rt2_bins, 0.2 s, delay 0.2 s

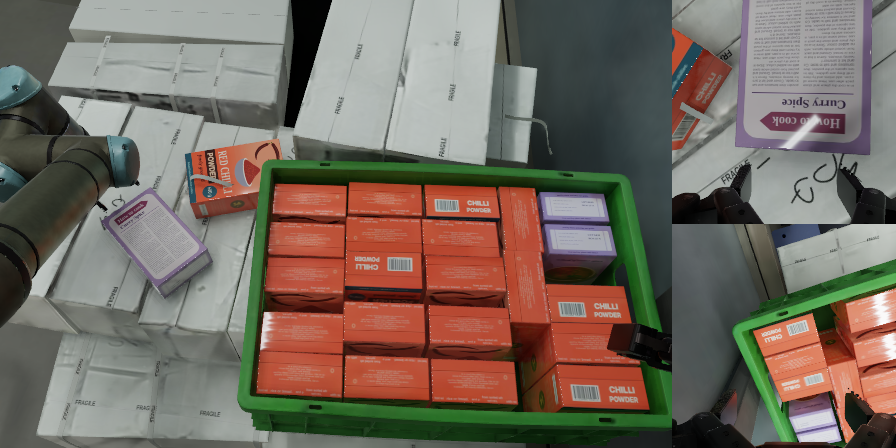R 379 -336 416, 32 -8 -94, 15 99 -3, 88. L 641 510 61, 6 -21 -98, -82 54 -17, 71. Camera 113 -30 1061, 48 10 -87, 21 -98 0

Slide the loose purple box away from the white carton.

0 130 138 127 127 136 120 0 129 128 118 128 128 128 49
